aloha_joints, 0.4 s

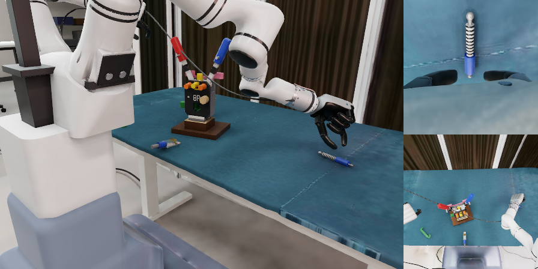R joints 50 -108 51 -49 -12 60 -115, 525 -400 49, -7 -31 -95, 97 -25 0, 33, tips -10 96 122, -26 122 149, -24 69 86, -40 74 73, -55 78 62. L joints -56 -29 18 -95 114 74 13, 402 284 316, 52 7 -85, 30 -95 11, 34, tips -12 93 123, 3 124 151, 10 72 83, 28 75 80, 45 79 71. Camera -314 -648 377, 70 63 -35, 67 -74 0
[-0.977, -0.515, 0.314, -1.656, 1.986, 1.294, 0.235, 0.32, -0.012, 0.093, 0.123, 0.003, 0.124, 0.151, 0.010, 0.072, 0.083, 0.028, 0.075, 0.080, 0.045, 0.079, 0.071, 0.876, -1.879, 0.899, -0.851, -0.214, 1.046, -2.007, 0.31, -0.010, 0.096, 0.122, -0.026, 0.122, 0.149, -0.024, 0.069, 0.086, -0.040, 0.074, 0.073, -0.055, 0.078, 0.062]

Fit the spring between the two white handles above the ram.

[-0.977, -0.515, 0.314, -1.656, 1.986, 1.294, 0.235, 0.38, -0.012, 0.093, 0.123, 0.003, 0.124, 0.151, 0.010, 0.072, 0.083, 0.028, 0.075, 0.080, 0.045, 0.079, 0.071, 0.893, -1.946, 0.877, -0.677, -0.274, 0.942, -1.913, 0.38, -0.010, 0.096, 0.122, -0.026, 0.122, 0.149, -0.024, 0.069, 0.086, -0.040, 0.074, 0.073, -0.055, 0.078, 0.062]
